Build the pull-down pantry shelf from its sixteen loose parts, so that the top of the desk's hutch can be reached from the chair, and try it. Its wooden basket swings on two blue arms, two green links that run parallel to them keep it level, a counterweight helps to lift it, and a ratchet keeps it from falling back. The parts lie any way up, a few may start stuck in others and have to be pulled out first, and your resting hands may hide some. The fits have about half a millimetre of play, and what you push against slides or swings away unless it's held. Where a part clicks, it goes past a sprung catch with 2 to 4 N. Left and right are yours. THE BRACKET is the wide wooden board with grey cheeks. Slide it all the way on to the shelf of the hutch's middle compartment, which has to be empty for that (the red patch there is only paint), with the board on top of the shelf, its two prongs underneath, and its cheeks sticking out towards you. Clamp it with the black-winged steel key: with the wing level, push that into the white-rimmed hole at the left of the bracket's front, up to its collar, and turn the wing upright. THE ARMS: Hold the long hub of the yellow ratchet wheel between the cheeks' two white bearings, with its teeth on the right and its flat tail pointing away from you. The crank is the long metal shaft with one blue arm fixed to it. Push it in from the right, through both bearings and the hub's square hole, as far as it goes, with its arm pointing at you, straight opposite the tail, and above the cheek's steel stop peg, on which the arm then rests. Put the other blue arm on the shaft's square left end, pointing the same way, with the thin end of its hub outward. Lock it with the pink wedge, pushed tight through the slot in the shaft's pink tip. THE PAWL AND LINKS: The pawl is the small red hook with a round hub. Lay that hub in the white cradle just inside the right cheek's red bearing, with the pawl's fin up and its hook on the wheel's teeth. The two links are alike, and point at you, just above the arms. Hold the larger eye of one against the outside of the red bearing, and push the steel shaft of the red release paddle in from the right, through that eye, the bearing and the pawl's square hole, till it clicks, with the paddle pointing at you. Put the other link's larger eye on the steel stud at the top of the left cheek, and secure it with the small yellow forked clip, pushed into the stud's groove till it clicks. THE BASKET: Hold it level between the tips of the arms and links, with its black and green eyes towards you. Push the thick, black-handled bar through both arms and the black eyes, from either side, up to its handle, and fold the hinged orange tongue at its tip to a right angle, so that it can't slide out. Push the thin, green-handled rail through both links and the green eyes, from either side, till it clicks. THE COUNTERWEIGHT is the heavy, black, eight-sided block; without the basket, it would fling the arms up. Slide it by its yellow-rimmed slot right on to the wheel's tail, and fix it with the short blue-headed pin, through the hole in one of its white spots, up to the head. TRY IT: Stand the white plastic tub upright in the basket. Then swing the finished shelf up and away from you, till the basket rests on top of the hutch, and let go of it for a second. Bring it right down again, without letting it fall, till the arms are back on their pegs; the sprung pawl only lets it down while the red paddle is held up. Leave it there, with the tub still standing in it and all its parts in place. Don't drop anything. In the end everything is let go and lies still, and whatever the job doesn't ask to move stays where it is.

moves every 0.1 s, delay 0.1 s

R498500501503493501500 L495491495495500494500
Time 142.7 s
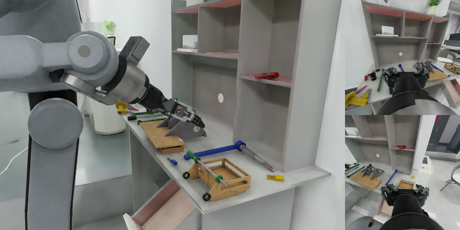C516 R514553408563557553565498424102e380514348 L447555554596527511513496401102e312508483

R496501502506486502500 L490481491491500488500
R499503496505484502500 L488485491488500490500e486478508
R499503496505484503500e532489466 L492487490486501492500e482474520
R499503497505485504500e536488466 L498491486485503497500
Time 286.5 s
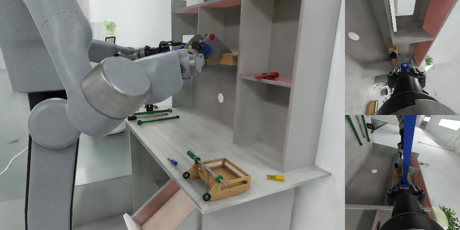C516 R534511508536485592480402492036e474525354 L518510540591485463480402492036e359506572

L503500494
L503500493
L503501493
L502501494
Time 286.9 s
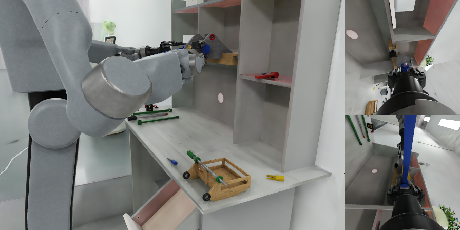C516 R534511508536485592480402492036e474525354 L519510537591484462480402492036e360507572

L502501495
L502500495
L502500495
L501500497
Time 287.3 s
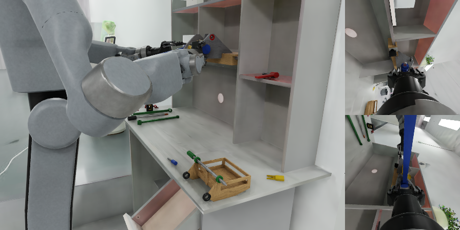C516 R534511508536485592480402492036e474525354 L520510535591485463480402492036e361508571

R498501501 L500500500
R498501501
R498501501
R498501501
R499500501501500497490 L500500500502500496490
R499499500503500493490 L500500500503500493490
R499500500504500492490 L500500500503500492490
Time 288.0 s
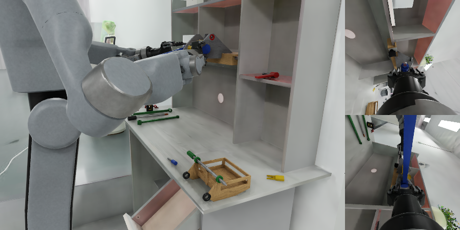C516 R533511508535482592474404490036e474526354 L520510535591481462475404490036e362510570

R500500500504500492490 L500500500504500492490
R500500500504500492490 L500500500503500492490
R500500500504500492490 L500500500503500492490
R500500500502500496514 L500500501502500495514
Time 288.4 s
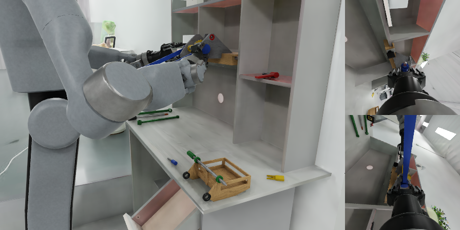C516 R533511508532472591463409485036e473527356 L520510535588472461464408484036e364514568

R500500500501500499510 L501500501501500499510
R500500500500500500508 L501500500500500500508
hold
hold
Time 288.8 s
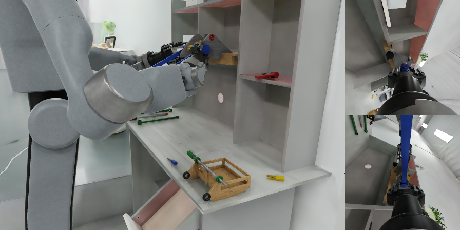C516 R533510508532471590462409484045e473527356 L520510535587471461463409484045e364515568

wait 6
R498503492 L488504505
R495505483 L477508510
R494507478 L473512515502500501500
R494507478 L473510516
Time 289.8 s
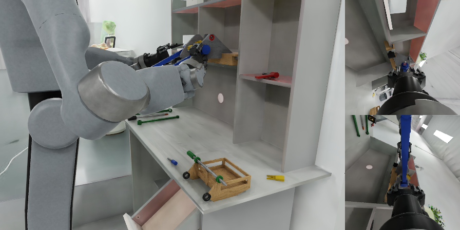C516 R531512503531472591462409485045e471526352 L512512539587471460462409484045e360510569

R496506481 L476512520506501502478
R497505483 L478516524509502503478
R498503485 L482512524509501502485e491481506
R499502492 L482515524509501503500e492483505
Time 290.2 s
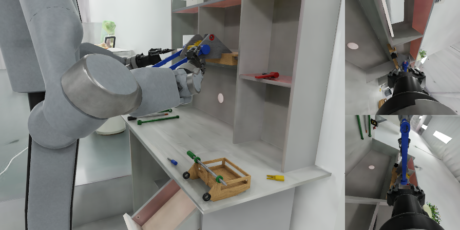C516 R529515497531472591462409485045e469523346 L503517547587477456464410475024e354501573

R501500497 L480516525510502504500
R502499498 L481517529512502504500
R502499498 L488511518507501502500
R502499498 L488512518507501502500
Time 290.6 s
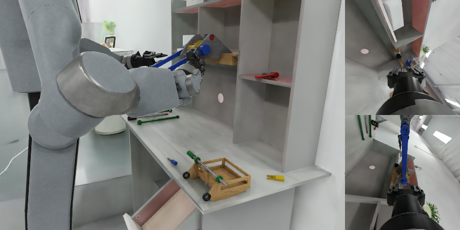C516 R528515496531472591462409485045e468522345 L496522555586487451467412465024e352493575

R502499499 L483517520510502503500
R502499499 L481520528511501504500
R502499499 L488513517507501503500
R502499499 L488514517507501502500
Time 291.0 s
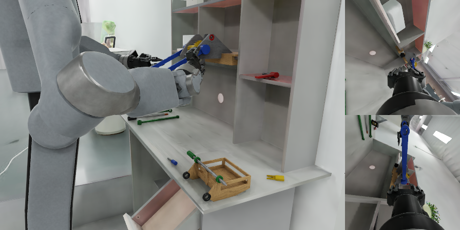C516 R529515496531472591462409485045e468522345 L490529563585496448469416455024e352488577

R502499499 L483518519509502503500
R501500499 L481522527511501504500
R501500499 L488513517507501502500e499499500
L488516515507501502500e499503499
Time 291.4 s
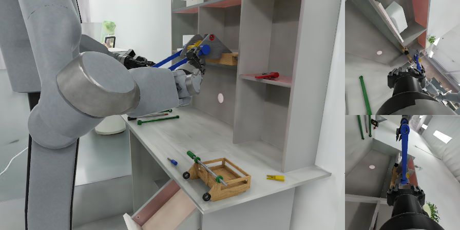C516 R529514496532472591462409485045e468522345 L483536571583507445471422445024e352484578

L484520518509502502500
L482523525511501503500
L490513517507500502500
L489514515506501502500
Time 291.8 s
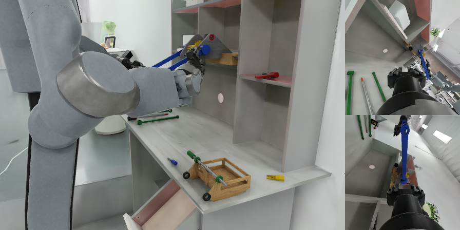C516 R529514496532472591462409485045e468522345 L477543577582516444472427438024e352485578

L484521517509503502500
L482525523511502503500
L490514515506500502500
L489514514506500502500
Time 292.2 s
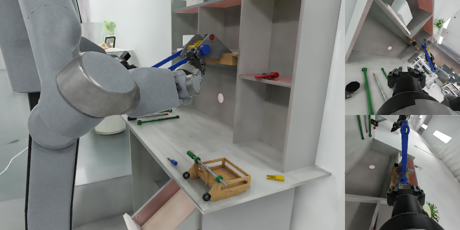C516 R529514496532472591462409485045e468522345 L471552583579525444472434430024e353485578

L484521517509502502500
L481525522511502503500
L490514515507501502500
L489514514506501502500
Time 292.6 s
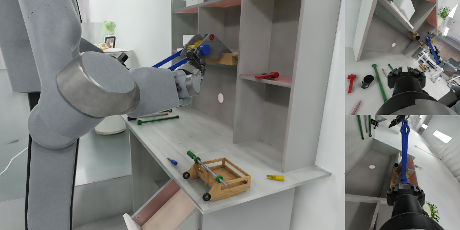C516 R529514496532472590462409485045e468522345 L465560590576535446472442423024e354486578

L484519518509502502500
L480524522511502503500
L489514514507501502500
L489513514506501502500
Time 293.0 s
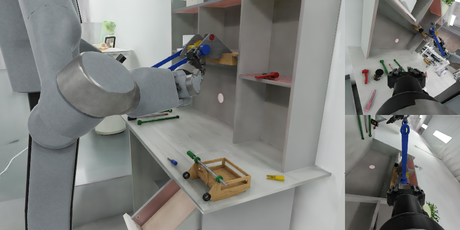C516 R529514496532472590462409485045e468522345 L459567596574544448471451418024e354487578

L483519518509502502500
L480522523511502503500
L487514514507501502500
L488511515507501501500
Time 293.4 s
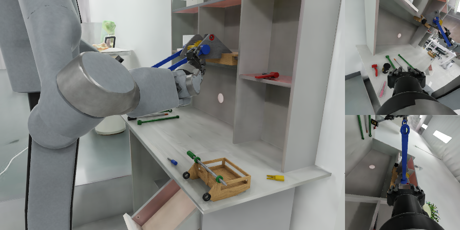C516 R529514496532472590462409485045e468522345 L452575604570553452471461413024e355487578

L481517520510502503500
L478520525512502504500
L488511515507501502500
L487509516507501501500
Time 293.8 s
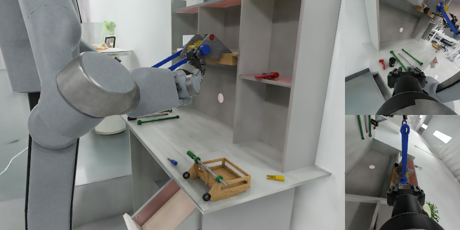C516 R529514496532472590462409485045e468522345 L445582611567561458469471409024e355487579

L481513521511502502500
L477516525512502504500
L478515523511502504500
L482512520510502503500
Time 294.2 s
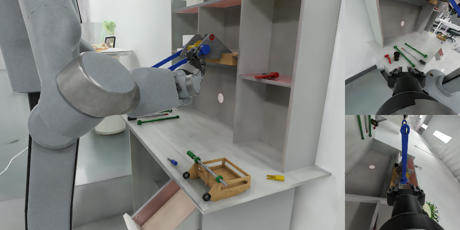C516 R529514496532472590462409485045e468522345 L437588620563570466467484407024e355485579

L484509517508502502500
L488508513506501502500
L491506510505500502500
L495507505504501501500
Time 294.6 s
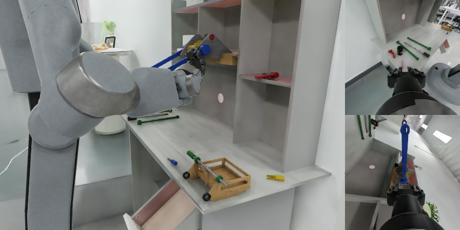C516 R529514496532472590462409485045e468522345 L432591626560575472466492406024e355485579

L499508503503501501500
L500509502
L500506503502501500500
L499506503
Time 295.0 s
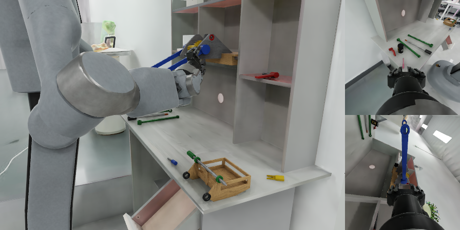C516 R529514496532472590462409485045e468522345 L431594626559576473465495407024e355486579

L501505503502500500500
L500506502502500501500
L500505501
L501502501
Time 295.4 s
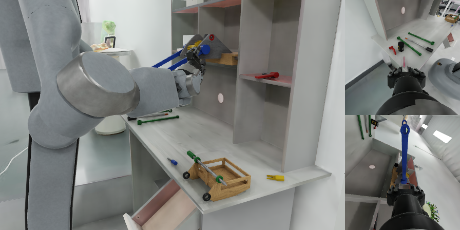C516 R529514496532472590462409485045e468522345 L431597627558577475464497407024e355487579

hold
hold
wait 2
L504507498501499500500
L508512496
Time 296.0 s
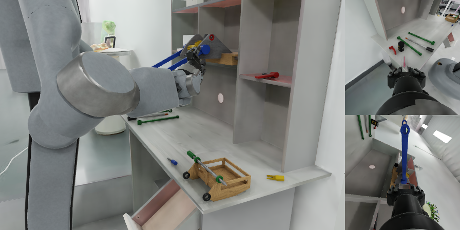C516 R529514496532472590462409485045e468522345 L432597628559577476465497407024e356488578

L507511493500499500500
L507508496
L506507498
L506507497
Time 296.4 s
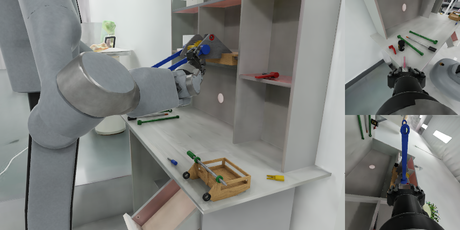C516 R529514496532472590462409485045e468522345 L434601626559578477466498406024e356490578

L504504499
L503503500
L504505500
L505506499
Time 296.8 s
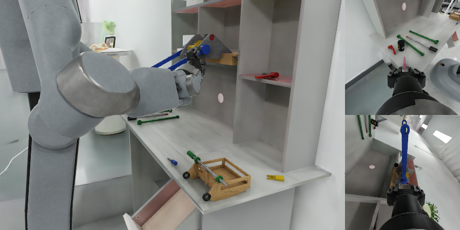C516 R529514496532472590462409485045e468522345 L436603625559578477466498406024e357492578

L505505499
L502503500500499500477
L500502500500499500477
L500501499500500500487
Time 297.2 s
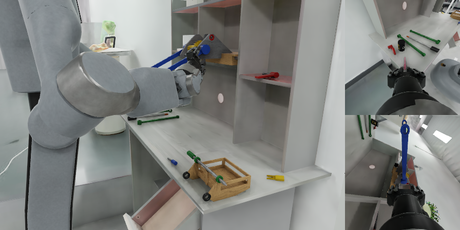C516 R529514496532472590462409485045e468522345 L437605625559577477466498406011e358493577

L500501499500500500493
L500501499500500500493
L500501499500500500493
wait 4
R497488502500505496500 L500488499
R495476504500510491500 L500475499
R489467507501510490500 L501467501501501499493
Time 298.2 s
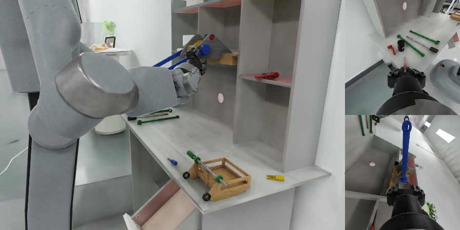C516 R529510496537470588454412489045e467523346 L437600625559578477467497406009e356489578

R489468507501509491500 L502468499502502499493
R488469507501509491500 L503476496505505499493
R489469507501510491500 L505479496508508498493
R491480506501505495500 L506485493510510498493
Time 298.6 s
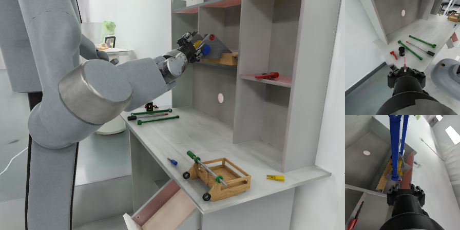C516 R527500498545465582443418496045e467526348 L437590626559578480463504407009e354476580

R494492504e494507505 L506488493513512498493
Re493506503 L507489491513513497493
L507489490513513497493
L508489490513513497493
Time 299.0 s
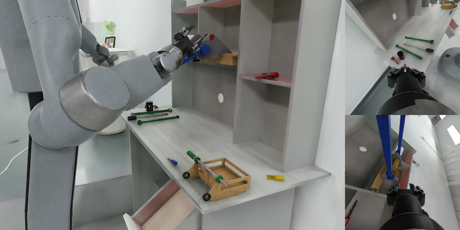C516 R525496499546462580440420497045e465528351 L440584625560579485449523417009e356462582

L509488490513513497493
L509487489513512497493
L509486489513512496493
L509486487513513496493
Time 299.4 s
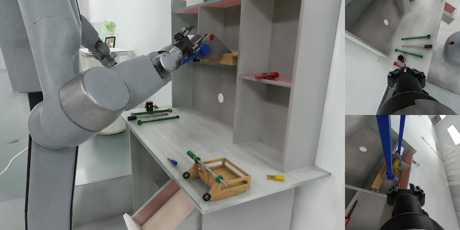C516 R525496499546463581440420497045e465529351 L444579624561578492437542434009e360450582

Re495504502 L509486487512513496493
Re494504502 L512483488512513495493
L512483489513513494493
L512483487512513494493
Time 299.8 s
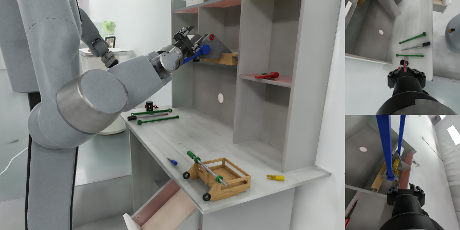C516 R525496499546463581440420497045e464530351 L449572620566575495430559461009e362440581

L512483487512512494493
L512481487512512494493
L512481486511513494493
L513480486512513494493
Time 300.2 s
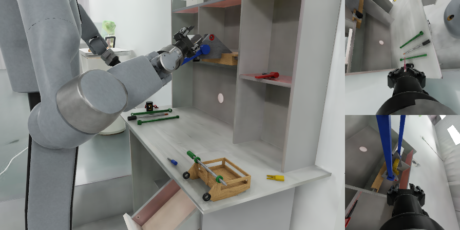C516 R525496499546463581440420497045e464530351 L454564615571570495430570487009e363435579

L513480486512513494493
L514479483511513493493
L513479484511513493493
L513478483511513494493
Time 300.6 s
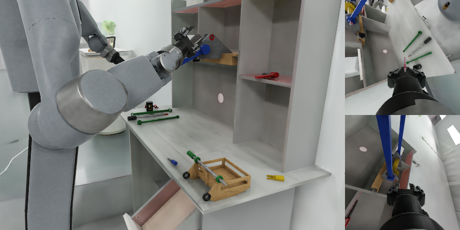C516 R525496499546463581440420497045e464530351 L460556609577564493437577513009e363431577

L514477483511513493493
L514478482510513493493
L511482485508511495493
L510484489507508496493
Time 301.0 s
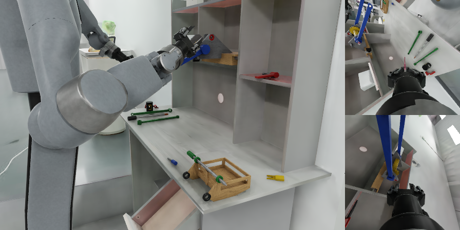C516 R525496499546463581440420497045e464530351 L464548603580559488447578533009e362428576

L509486491506506496493
Re496503501 L507489491504505497493
Re496503501 L506491493503504497493
L506492495503504498493
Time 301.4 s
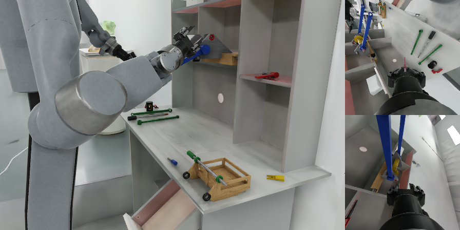C516 R525496499546463581440420497045e463530351 L468543599581556485455577545009e362426575

L504494496502503498493
L504493497502503498493
L503494496502503499493
L504494496502502498493
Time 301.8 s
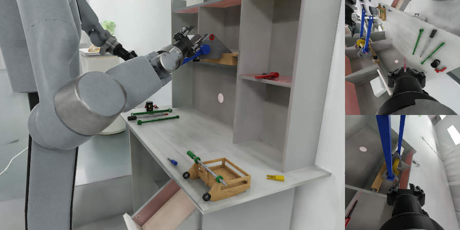C516 R525496499546463581440420497045e463530351 L469542597582555483458577549009e362426575

L505494497502502498493
L502497498
L502497500
L501498500
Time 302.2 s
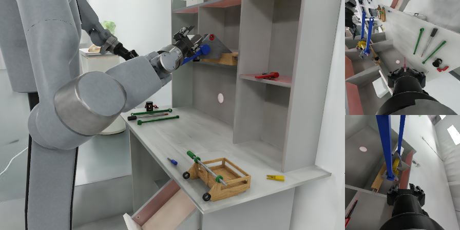C516 R525496499546463581440420497045e463530351 L470540596582554482460577551009e362425574

L501498500
L501498500
L501498501
L501498501
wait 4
L507489491505506497493
L514480481509512494493
L518475477510513492493
L516477477510513492493
L510486485506508495493
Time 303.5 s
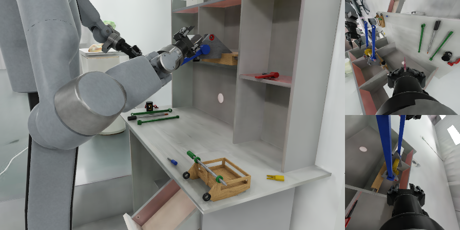C516 R525496499546463581440420497045e463530351 L475532589583550476476572566009e362423573

L510486485506507495493
L513481479509511494493
L511484484505508495493
L512485485506508495493
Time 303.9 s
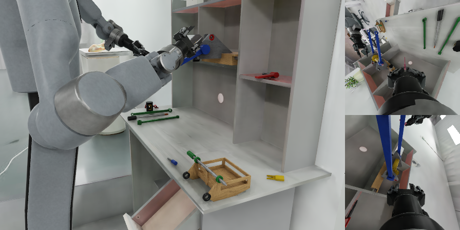C516 R525496499546463581440420497045e463530351 L480525582583546470491565575009e362422573

L514483480509511494493
L511485485505508495493
L510487484506508495493
L513484480510511493493
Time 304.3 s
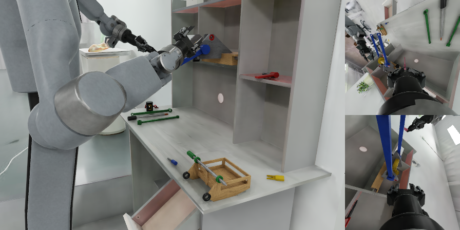C516 R525496499546463581440420497045e463530351 L485518576582543464506557582009e362422572

L510487485506507495493
L509489485505508495493
L513485479509512493493
L516480478511512492493
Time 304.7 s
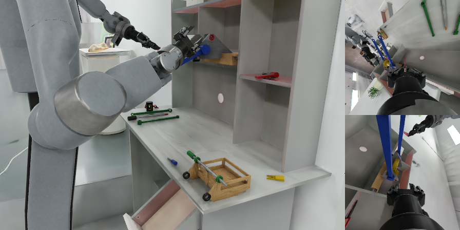C516 R525496499546463581440420497045e463530351 L489512568580541457522546586009e362422573

L514481479511512492493
L512483479512513493493
L512484480512513493493
L512485482512512492493
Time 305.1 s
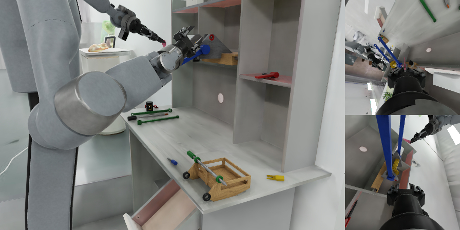C516 R525496499546463581440420497045e463530351 L496504558575541448546524586009e365421573

L510486482512512493493
L509487483512512494493
L510487484513512493493e508496500
L509489485513512494493e509495499
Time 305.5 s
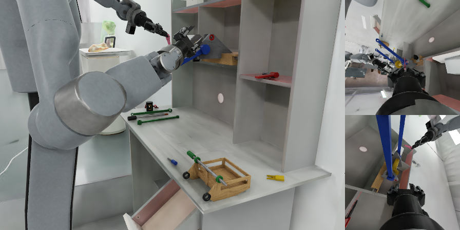C516 R525496499546463581440420497045e463530351 L499499551570543443561506579008e368419573

L509489485513511494493
L509490486514511494493
L508491486514511495493
L509491487514511495493
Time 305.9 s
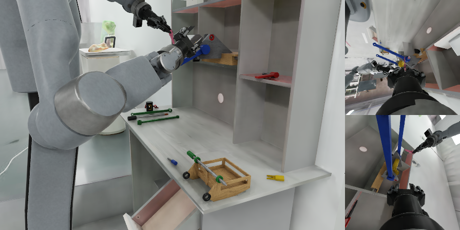C516 R525496499546463581440420497045e463530351 L502494543563551441574483565009e373415571

L509491489515510495493
L509493490515510496493
L509492489515510496493
L510498493512508497493
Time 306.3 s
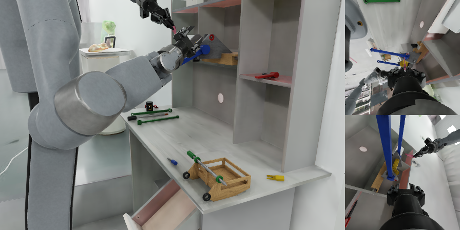C516 R525496499546463581440420497045e463530351 L505491539558559444581467549009e378409568

L510502495510506497493e510498499
L508508500506503499493e506505505
L506506500
L504508502
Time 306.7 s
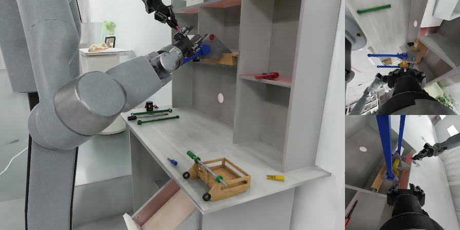C516 R525496499546463581440420497045e463530351 L508492537555564447583459538009e382408567

L503506501
L503506501
L503506501e501508507
L503506501e500509508
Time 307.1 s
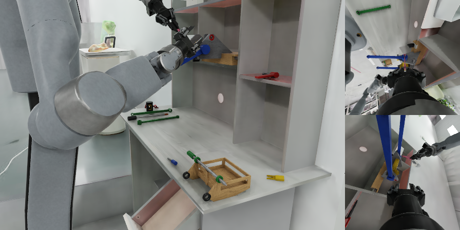C516 R525496499546463581440420497045e463530351 L509495538555565447583459538009e384409568

L502503500
hold
hold
hold
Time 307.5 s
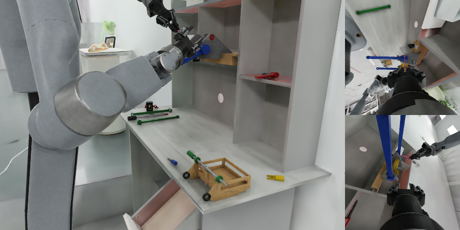C516 R525496499546463581440420497045e463530351 L510496538555564447583459538009e384411569

L501500502
L500500503
L500501502
L501502501
L502505501
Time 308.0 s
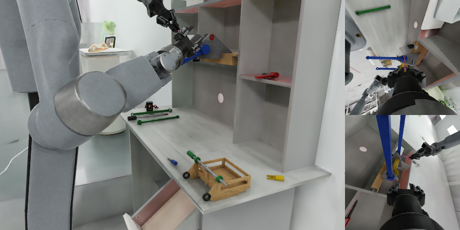C516 R525496499546463581440420497045e463530351 L510496539556564447583460538009e384412570

L503506501e501508506
L502505501e500509506
L502504501
L502506501
